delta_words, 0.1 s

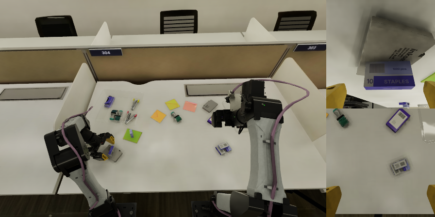R 259 550 367, -2 90 44, 100 2 1, 94. L -302 808 361, 50 86 -11, 19 1 98, 81. Camera 858, -1 78 62, 100 2 0

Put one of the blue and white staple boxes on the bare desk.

L left 1 down 13 away 4 tipaway 1 cw 1 tipleft 1 close 1
